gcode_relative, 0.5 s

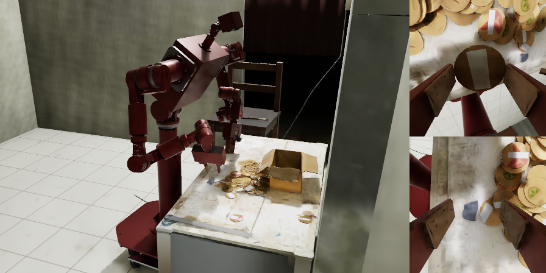R 335 -146 72, -2 46 -89, 99 13 4, 51. L 340 32 102, 0 -30 -95, 1 -95 30, 55. Base. Head 0 70. Camera 1054 -1645 841, -43 84 -34, 89 45 0

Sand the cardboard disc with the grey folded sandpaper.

T1 G91 G1 X-13.2 Y-28.0 Z-14.9 A-18.2 B-0.2 C-5.7 S55.9
T2 G91 G1 X0.0 Y0.0 Z0.0 A0.0 B0.0 C0.0 S50.4
